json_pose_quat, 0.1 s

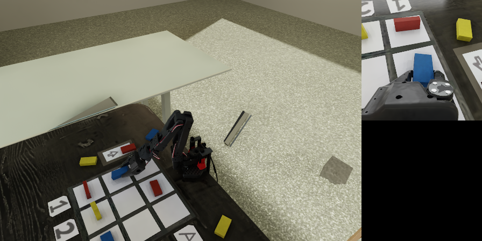R 206 -77 33, 70 -23 -67, -24 -97 9, 30. Camera 278 481 703, -36 -68 -64, -88 47 0
{"arm": {"position": [0.206, -0.077, 0.033], "rotation": [0.087, 0.910, -0.093, 0.395], "gripper": 0.030}}

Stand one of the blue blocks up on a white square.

{"arm": {"position": [0.201, -0.082, 0.050], "rotation": [0.074, 0.930, -0.115, 0.342], "gripper": 0.000}}
